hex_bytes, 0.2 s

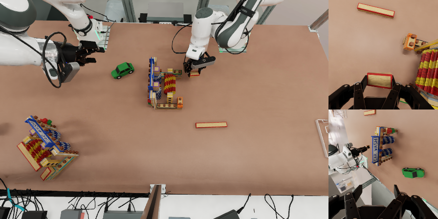R -282 562 440, 59 66 45, -71 70 -9, 82. L 181 812 503, 5 97 -23, -96 -1 -27, 64. Camera 935, 0 95 32, 100 0 0

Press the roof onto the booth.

80080080080080080011C72E8A97CB7D88048B7BAC
